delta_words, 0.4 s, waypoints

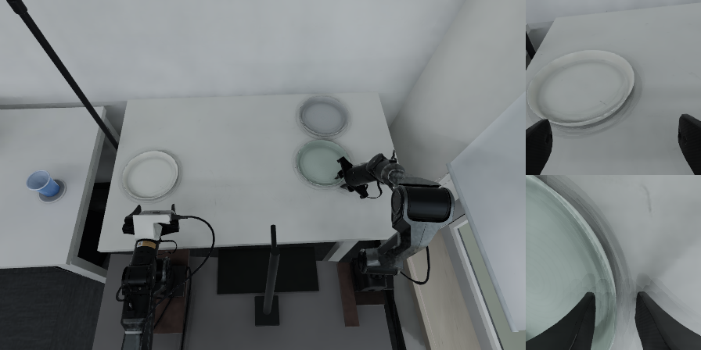R 272 928 474, -24 92 30, 53 38 -76, 27. L -298 840 335, -9 39 92, 100 7 7, 88. Camera 952, 1 88 47, 100 -1 0

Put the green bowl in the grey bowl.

R left 1 down 1 tipaway 0 close 27 L right 0
